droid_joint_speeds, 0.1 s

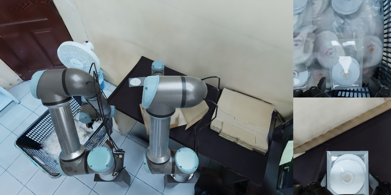R joints 90 -68 116 -138 -90 10, 523 -77 15, 0 0 -100, 17 99 0, 88. L joints 95 -55 136 -161 -86 127, 339 396 -144, -18 5 -98, 83 -52 -18, 87. Camera -181 -35 1064, 54 3 -84, 2 -100 -2

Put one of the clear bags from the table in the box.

[0.00, -0.01, 0.01, -0.02, 0.00, 0.00, 0.47, 0.00, 0.00, 0.00, 0.00, 0.00, 0.00, 0.00]
